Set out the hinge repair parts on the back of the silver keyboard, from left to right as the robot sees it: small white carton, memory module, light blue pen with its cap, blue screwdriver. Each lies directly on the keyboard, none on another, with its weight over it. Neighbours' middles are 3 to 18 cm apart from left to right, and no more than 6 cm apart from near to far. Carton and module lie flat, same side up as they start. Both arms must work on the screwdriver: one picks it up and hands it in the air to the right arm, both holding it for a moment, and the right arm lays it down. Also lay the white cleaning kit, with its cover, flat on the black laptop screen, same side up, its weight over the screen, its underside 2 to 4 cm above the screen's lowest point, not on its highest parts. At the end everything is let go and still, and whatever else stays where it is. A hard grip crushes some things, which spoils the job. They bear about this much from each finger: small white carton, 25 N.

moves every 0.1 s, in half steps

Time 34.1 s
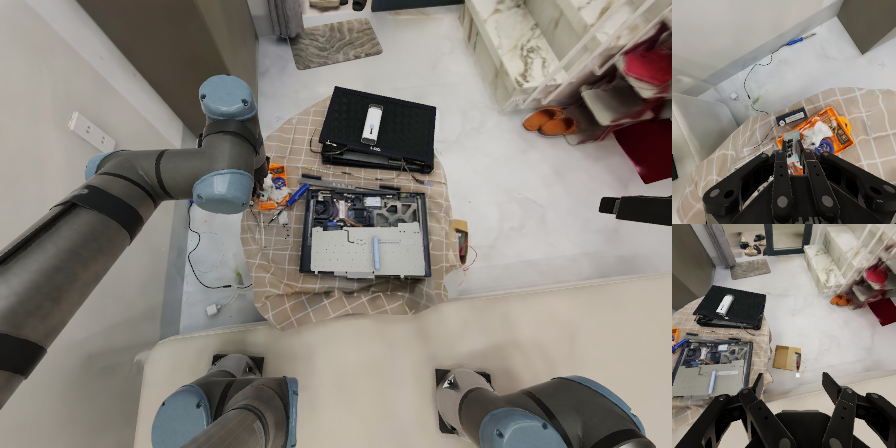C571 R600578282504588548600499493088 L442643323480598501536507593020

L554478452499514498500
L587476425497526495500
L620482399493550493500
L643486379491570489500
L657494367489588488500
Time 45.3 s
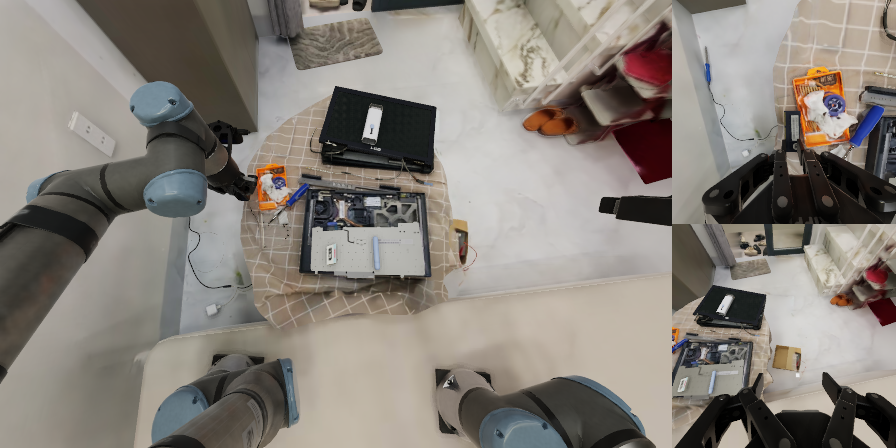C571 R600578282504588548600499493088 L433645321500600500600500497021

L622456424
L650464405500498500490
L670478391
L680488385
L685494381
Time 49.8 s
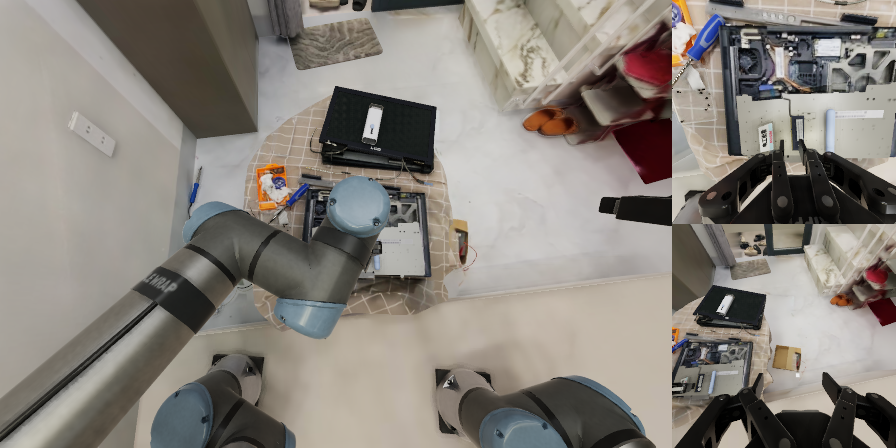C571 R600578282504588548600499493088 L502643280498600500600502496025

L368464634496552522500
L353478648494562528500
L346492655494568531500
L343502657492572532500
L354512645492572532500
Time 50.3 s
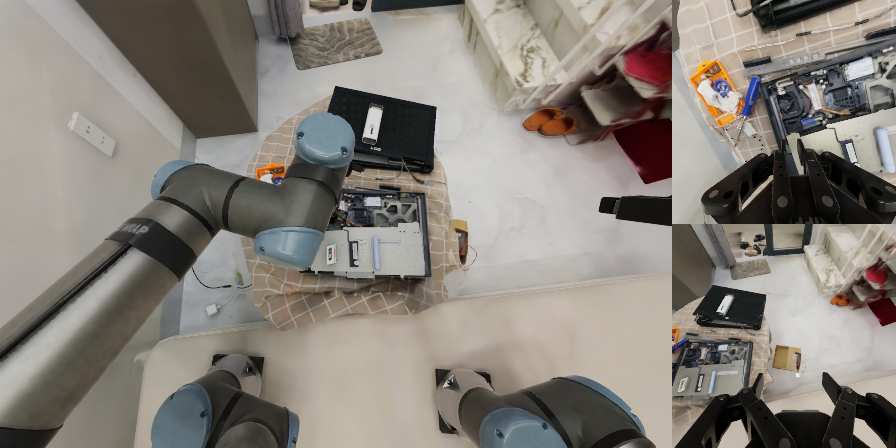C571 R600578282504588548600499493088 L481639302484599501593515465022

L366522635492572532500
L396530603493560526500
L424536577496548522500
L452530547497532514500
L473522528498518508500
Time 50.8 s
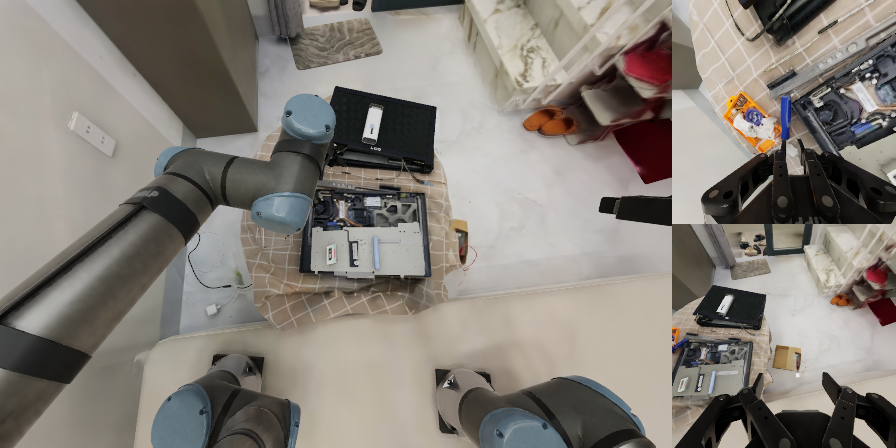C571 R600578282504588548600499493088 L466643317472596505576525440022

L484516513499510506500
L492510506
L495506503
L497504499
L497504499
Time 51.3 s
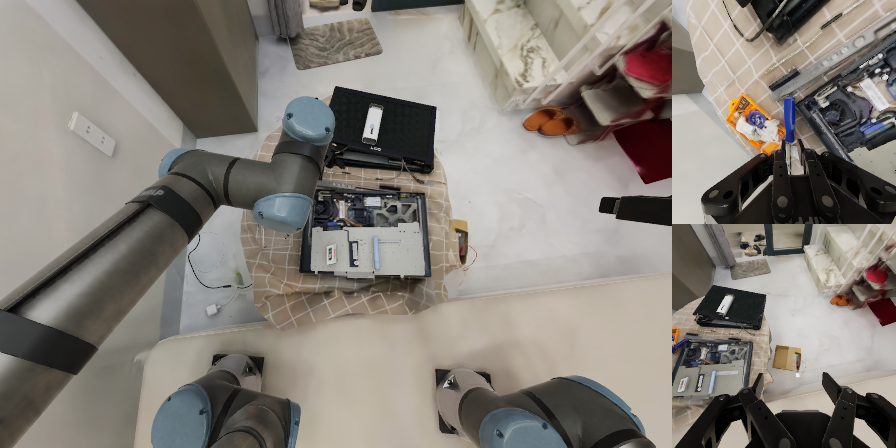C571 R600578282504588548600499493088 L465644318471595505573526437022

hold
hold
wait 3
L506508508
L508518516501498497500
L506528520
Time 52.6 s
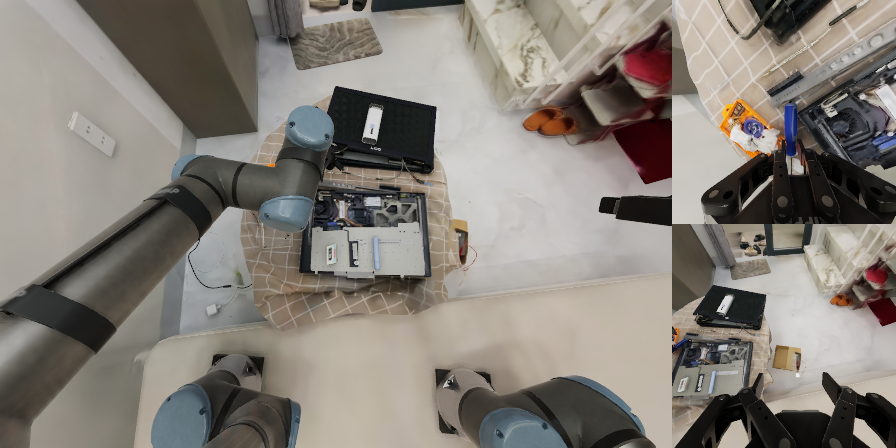C571 R600578282504588548600499493088 L465651321472596506574526438022

L495520503
L497514502
L498508501500500500478
L500504500500500500478
L500502500500500500478
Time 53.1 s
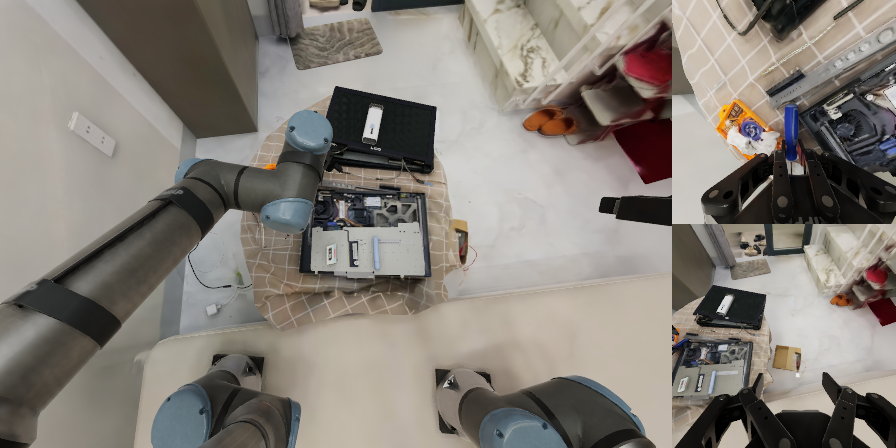C571 R600578282504588548600499493088 L464653321472596506574526438021

hold
L500500500500500500480
L500500500500500500480
L500500500500500500480
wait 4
L500492500
L500484500
L500466500
L500448500
L501442502
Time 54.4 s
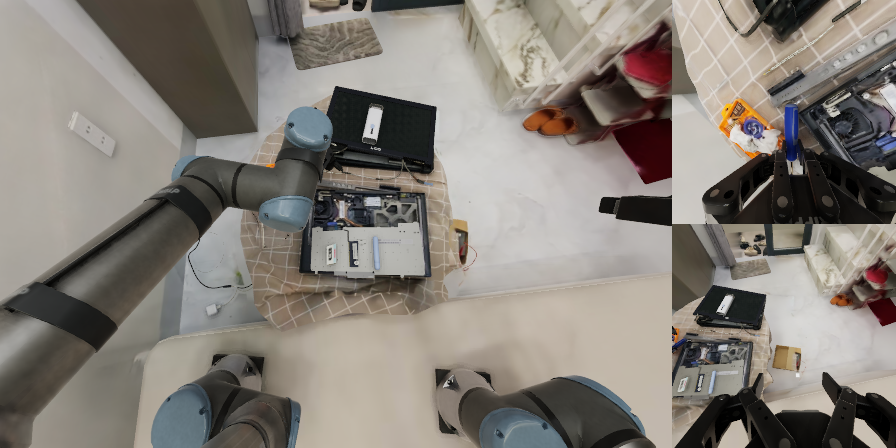C571 R600578282504588548600499493088 L464650321471596506574526438020

L501444502
L500458500
L500472500
L500482500
L499488503
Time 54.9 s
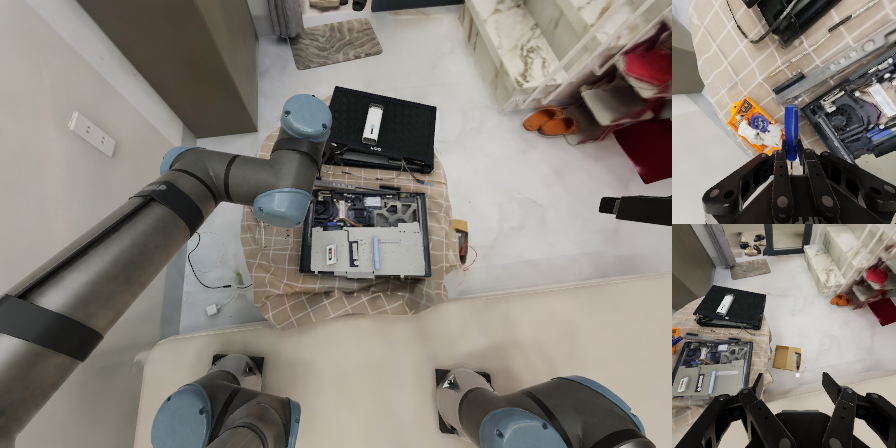C571 R600578282504588548600499493088 L464645321471596506574526438020

L499492503
L499494503
hold
hold
hold
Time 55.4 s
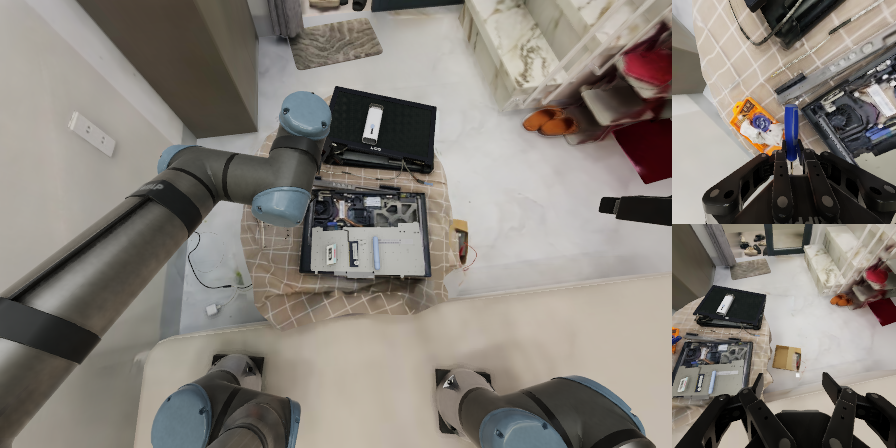C571 R600578282504588548600499493088 L464644321472596506574526438020

hold
hold
R485508503498498504460 L503488498
R470516506496498508460 L505474497
R428536514490494521460 L524448482501500497490
R392556522483490533490 L546426467499498496490
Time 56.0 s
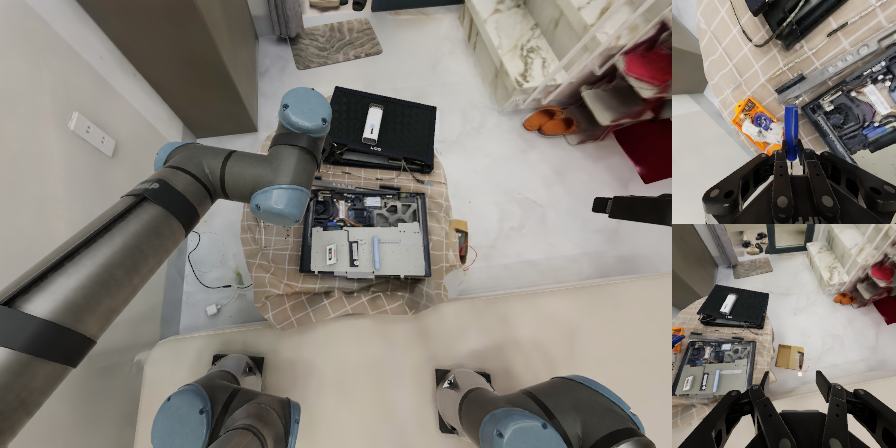C571 R596580283500589547600503494065 L465641320472596506574526438020

R355576527477486544473 L581422441496488479490
R328588530472482555488 L612422419492480462490
R313596533469480562500 L635436400486466440490
R303600533467478565500 L654450388480454420490
R300602532464478569500 L664462381478446406490
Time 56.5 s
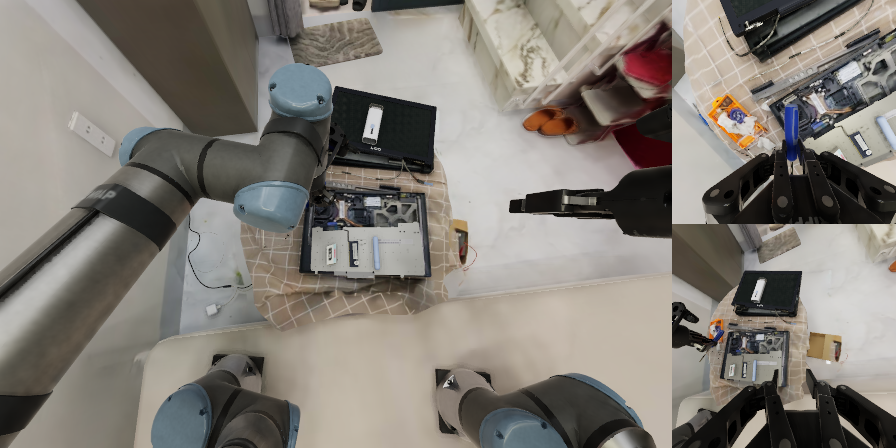C571 R571592288471590532595530501045 L481631309494600499585505448020

R299604530464478569500 L667472379475440397490
R302606528464478569500 L670476380472438393490
R303608525464478569500 L669478383473436391490
R320604519467478565500 L654480395474438392490
R336600513469480562500 L639480405475440397490
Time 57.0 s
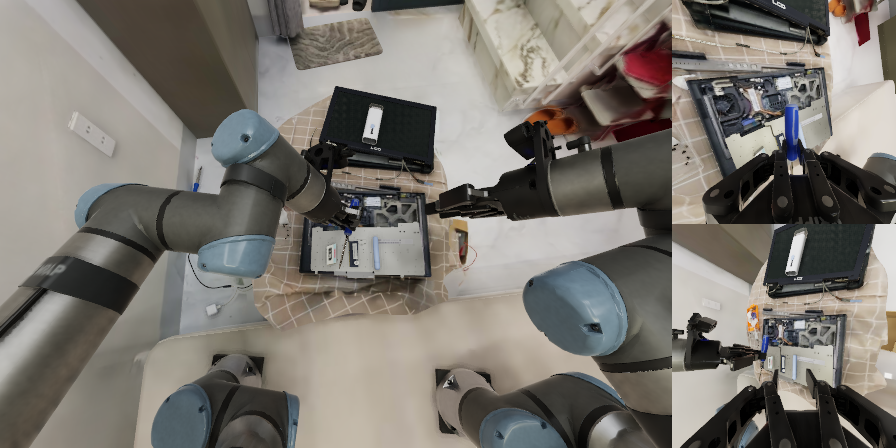C571 R541608292438578512578562503045 L506628291549587494585451479020

R370582507474484548500 L609482425478450413490
R401566503479488538500 L581486441483460432490
R437544499488492525500 L553490460489474455490
R463528498491494516500 L529494476492484474490
R480516499496496508500 L517498486496492486490
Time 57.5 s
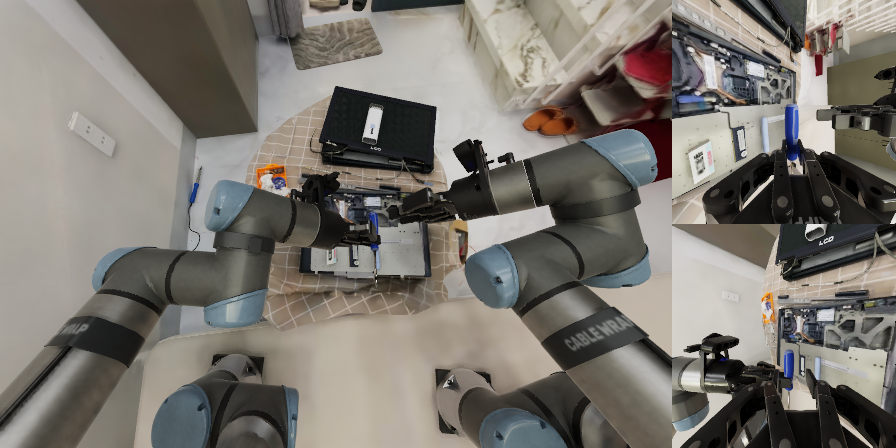C571 R527617293424565501565576500045 L518626283575566500566425499020

R490508499 L507500493497496492490
R494504499 L504500495
hold
hold
hold
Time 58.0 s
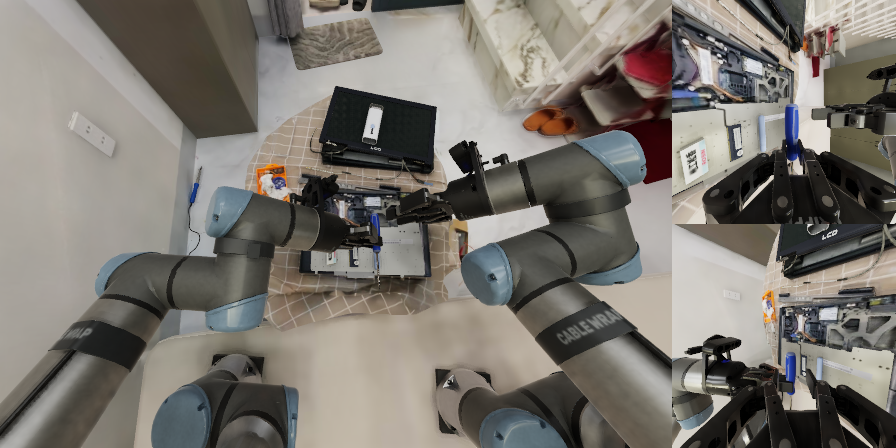C571 R526618293423564499564577500045 L519626282577564501564423501020

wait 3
R492510498
R482518498
R472526497
R465532497
R465532497
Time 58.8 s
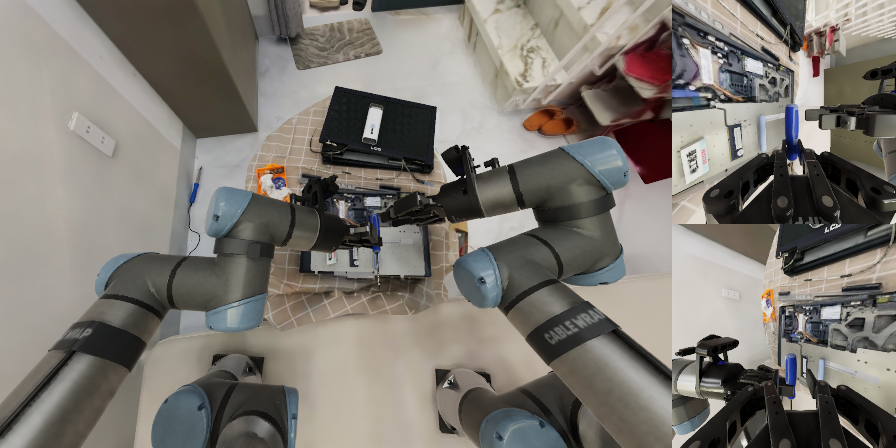C571 R523621293424564499564576500045 L519626282577564500564423501020

R465532497
R467528498
R470526498
R476522499
R478520500
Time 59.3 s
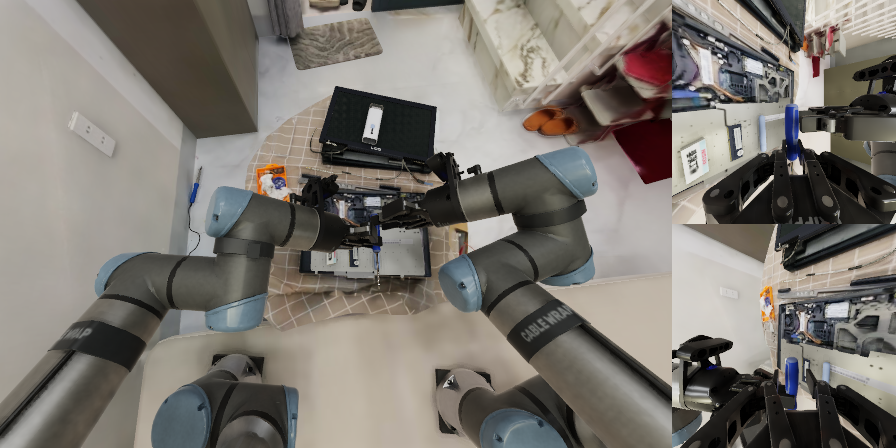C571 R519625292424564499564576500045 L519626282577564501564423500020

R486514500
R490508499
R494504499500500500460
R497502499500500500460
R498502501500500500460
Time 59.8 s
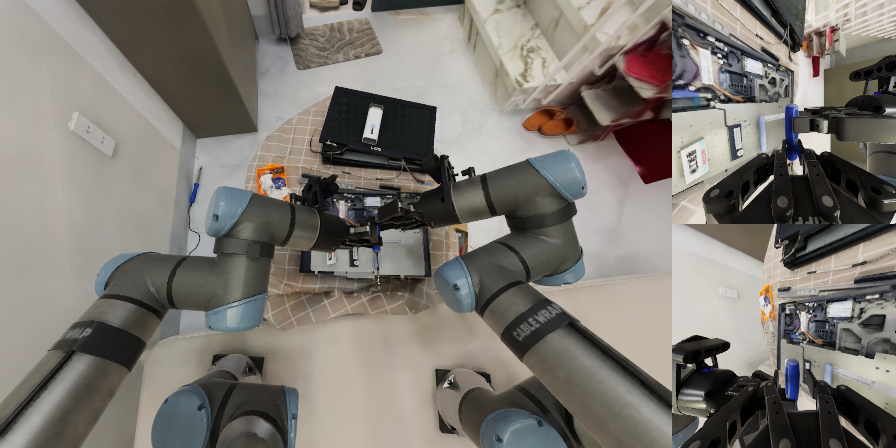C571 R517626292424564499564576501038 L519626282577564500564423500020

hold
R500500500500500500470
R500500500500500500480
R500500500500500500480
R500500500500500500480
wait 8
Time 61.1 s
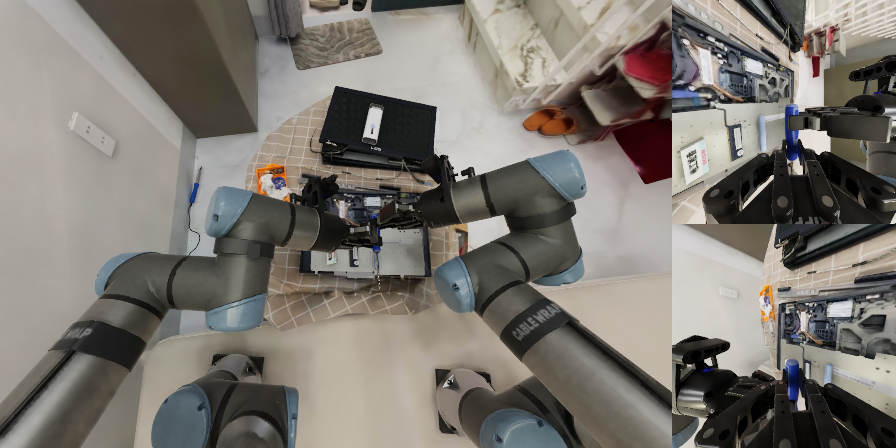C571 R517626292423564499564577501021 L519626282577564501564423500020

L500500500500500500522
L500500500500500500522
L500500500500500500522
L500500500500500500522
L498500501500500500519
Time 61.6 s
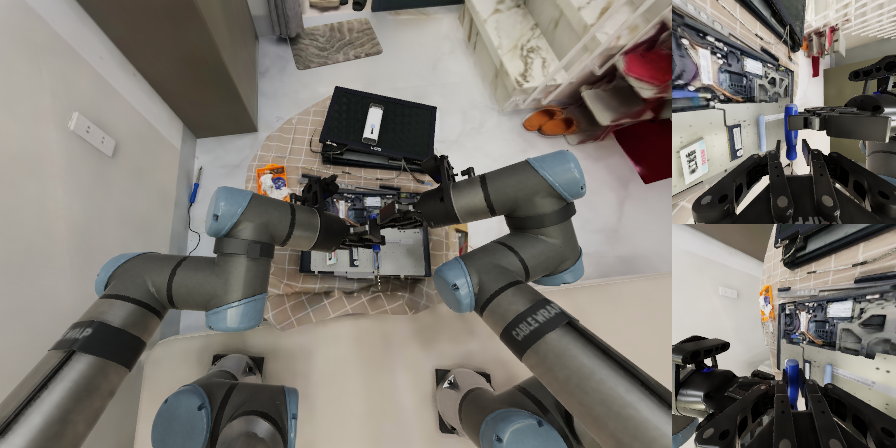C571 R517626292424564499564576501021 L519626282577564500564423500039

L498502501500500500505
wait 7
L492490498
L483482499
R515504497499500496490 L457460500
R533508495500500493490 L432438502
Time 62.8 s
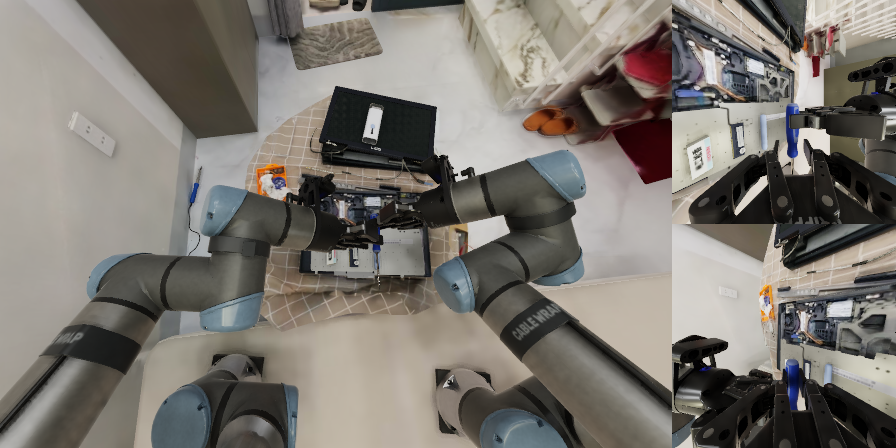C571 R517626292424565499565576500021 L517624282577564500564423501042

R564528488501500461490 L406416500
R591544485502500434490 L387400500
R597562483501500403490 L386400499
R594572483502500384490 L392404497
R579574486502500376490 L413422495
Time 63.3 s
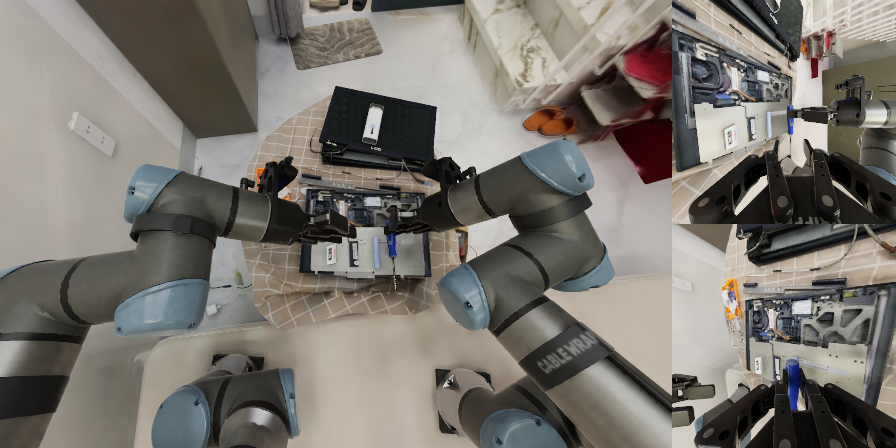C571 R527633290446584499584554500021 L503613283577564500564423501042

R565570490502500374490 L433438497
R545560496502500402490 L456460498
R531552499504498430490 L473474499
R517544501503498457490 L486486500
R508540502502498477490 L493492500
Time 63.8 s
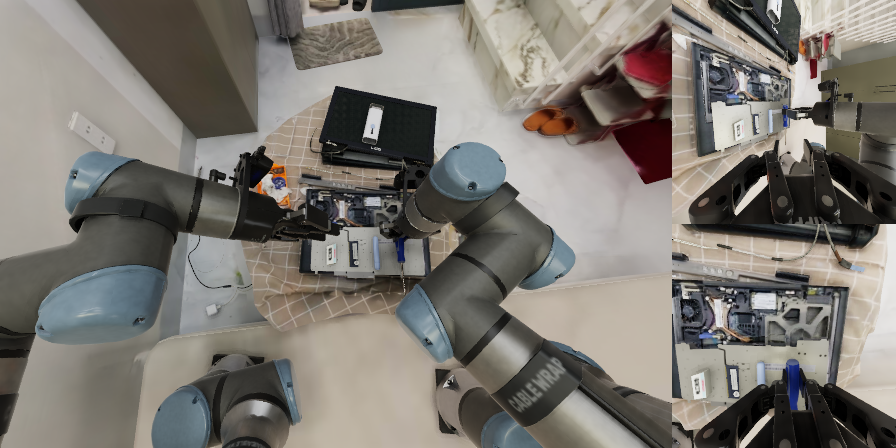C571 R535644289496600500600504500021 L494606282577564500564423501042

R504534502502500489490 L497494499
R503530501 L497496499
R501522502
R500516500
R500510500499500498520
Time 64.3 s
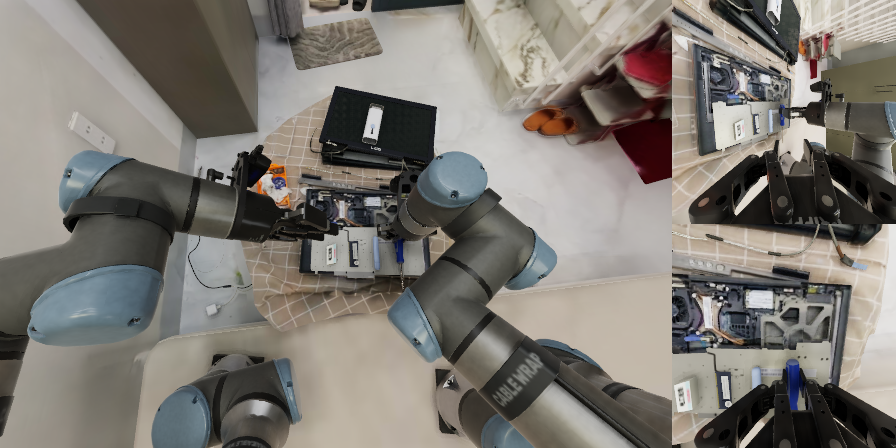C571 R536648289500600500600500500021 L494605282577564500564423501042

R500506500499500498520
R500504500499500498520
R500502500500500500520
R500500500500500500512
hold
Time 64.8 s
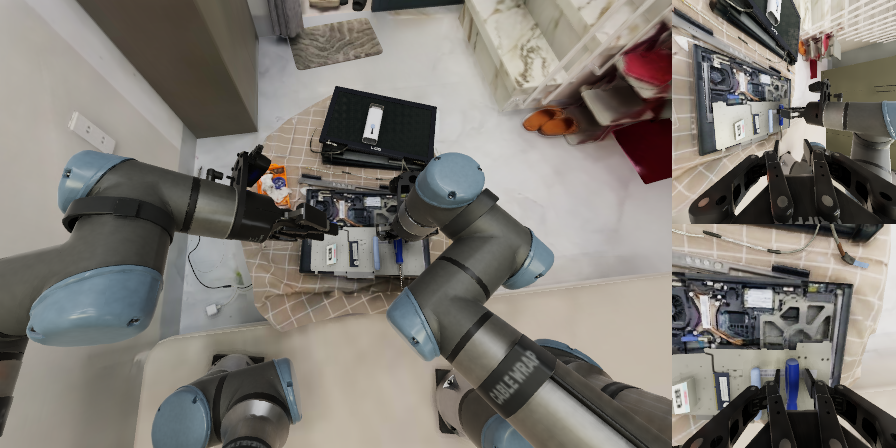C571 R536648289500600500600500500041 L494605282577564500564423500042

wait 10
R500484500
R500468500
R500424500
R500386500
R500362500
R502350499
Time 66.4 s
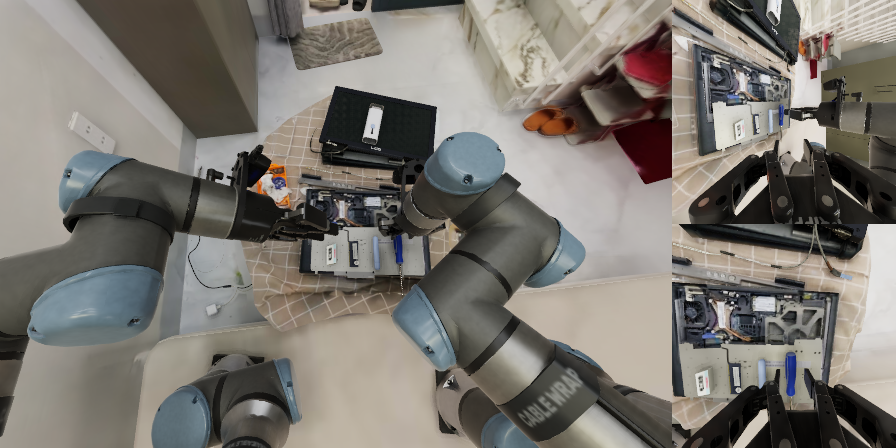C571 R536639289500600500600500500040 L494605282577564500564423500042

R502370499
R502394499
R502428499
R502456499
R500476500
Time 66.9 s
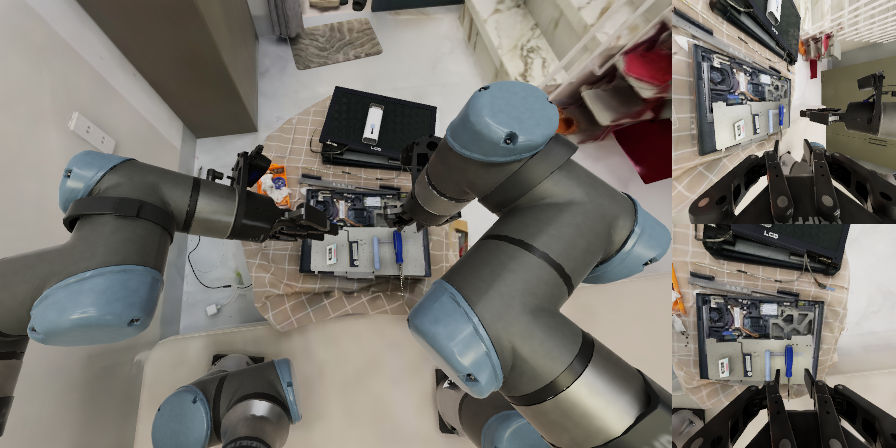C571 R536622289500600500600500500040 L494605282577564500564423500042

R500490500
R500496500
hold
hold
hold
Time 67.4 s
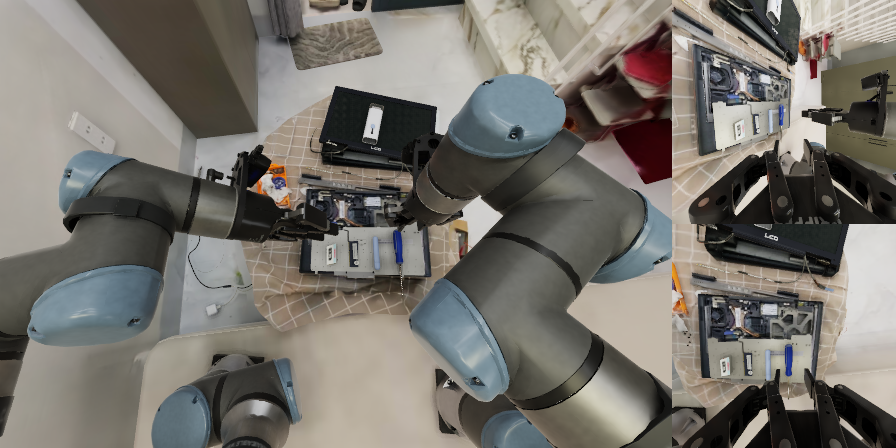C571 R536621289500600500600500500040 L494605282577564500564423500042

hold
hold
hold
hold
hold
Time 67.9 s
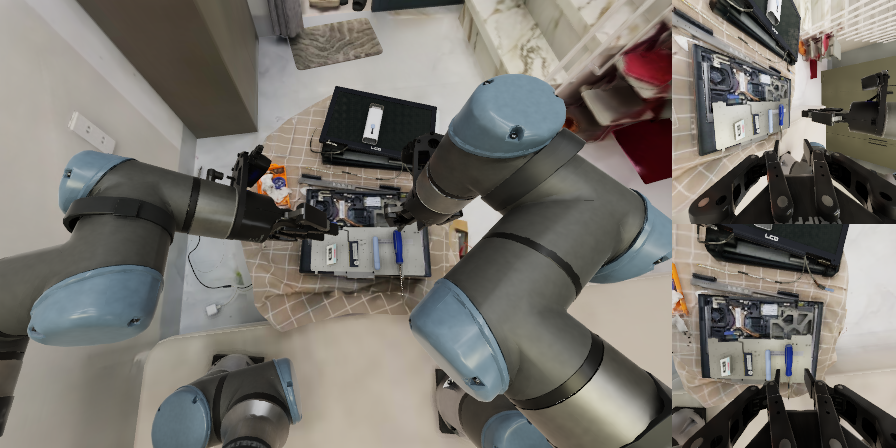C571 R536621289500600500600500500040 L494605282577564500564423500042

hold
hold
hold
hold
hold
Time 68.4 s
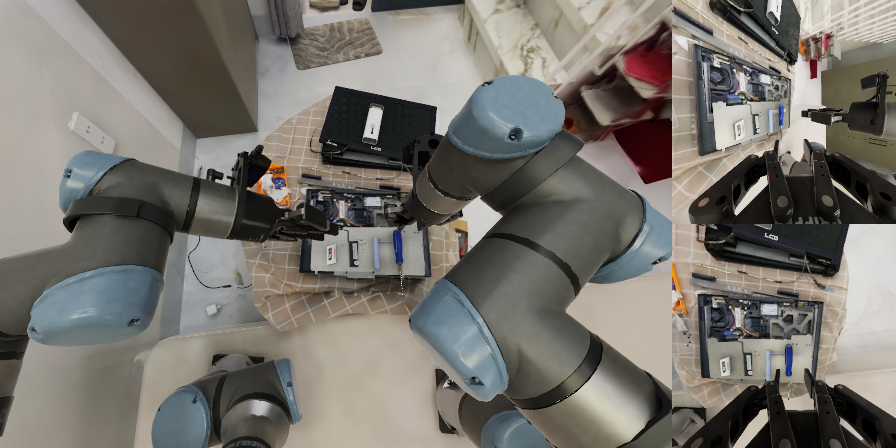C571 R536621289500600500600500500040 L494605282577564500564423500042

done
